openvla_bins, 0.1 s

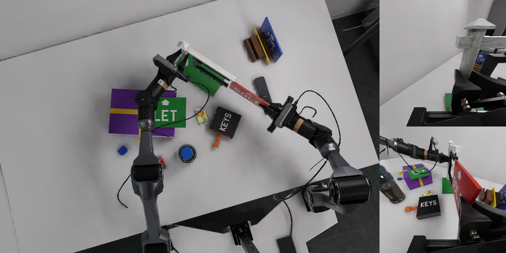R 255 -76 1336, -78 -49 38, 56 -83 7, 6. L -19 -256 1344, 58 -78 24, 81 58 -6, 21. Camera 1470, -1 -10 -99

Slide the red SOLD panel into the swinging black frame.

127 127 128 128 128 128 0 128 128 128 128 128 128 21
